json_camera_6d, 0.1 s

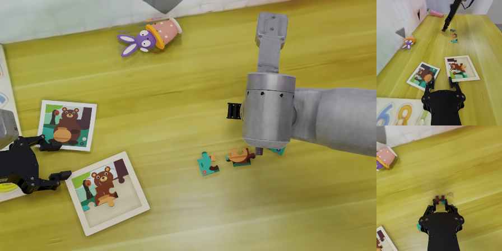R 108 -20 945, 4 -1 100, 100 9 -4, 27. L -214 58 923, 76 -6 65, 38 85 -37, 46. Camera 886, 0 -41 -91
{"right": {"position": [0.108, -0.020, 0.945], "rotation": [0.087, -0.996, -0.015, 0.995, 0.087, -0.040], "gripper": 0.027}, "left": {"position": [-0.214, 0.058, 0.923], "rotation": [0.526, -0.525, -0.669, 0.380, 0.849, -0.367], "gripper": 0.046}}

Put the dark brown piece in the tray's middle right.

{"right": {"position": [0.084, -0.010, 0.935], "rotation": [0.018, -1.000, -0.022, 1.000, 0.018, -0.009], "gripper": 0.022}, "left": {"position": [-0.213, 0.058, 0.922], "rotation": [0.527, -0.523, -0.670, 0.378, 0.850, -0.366], "gripper": 0.045}}
